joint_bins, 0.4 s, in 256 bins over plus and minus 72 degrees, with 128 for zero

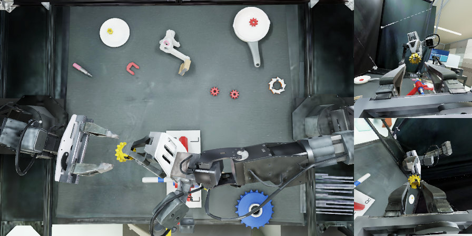R joints 11 2 0 -29 26 -29, -63 92 334, 4 90 -43, 50 36 79, 29. L joints -24 -22 71 -22 -78 -1, -60 140 306, -2 -91 42, -96 14 25, 54. Camera -21 -3 832, 6 1 -100, 0 -100 -1

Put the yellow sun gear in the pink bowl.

128 128 128 128 128 128 101 125 126 131 125 126 129 226
